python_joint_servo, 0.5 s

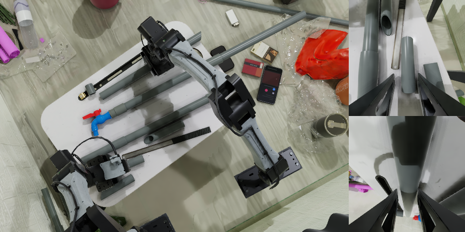R joints 15 140 118 -56 -16 100, 491 -53 18, 11 32 -94, -99 -8 -14, 41. L joints 15 101 50 -53 34 113, 240 193 20, -4 -60 -80, -100 8 -1, 47. Camera 151 42 1285, 12 -7 -99, -46 -89 0
right.servo_j([0.257, 2.449, 2.064, -0.985, -0.282, 1.750])
right.gripper.move(0.041)
left.servo_j([0.254, 1.763, 0.879, -0.916, 0.600, 1.973])
left.gripper.move(0.047)

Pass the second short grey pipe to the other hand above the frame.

left.servo_j([0.250, 1.762, 0.840, -0.896, 0.622, 1.964])
left.gripper.move(0.046)
